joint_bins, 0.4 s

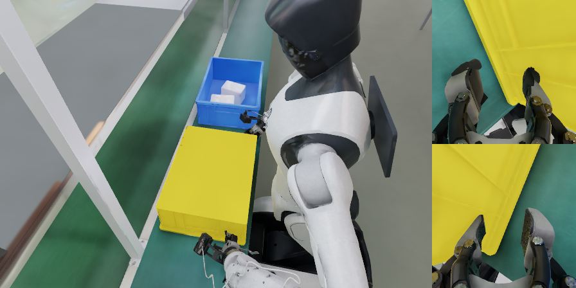R joints 32 50 -73 -121 -43 -21 11, 213 -258 64, 63 53 -57, 38 -85 -36, 47. L joints 125 -17 -78 -113 10 -16 -14, 223 247 55, 34 -65 -68, -32 -76 57, 48. Camera 176 645 1042, 13 -66 -74, -98 -19 0

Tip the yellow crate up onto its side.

126 126 134 132 133 122 127 105 123 122 133 124 131 134 124 105
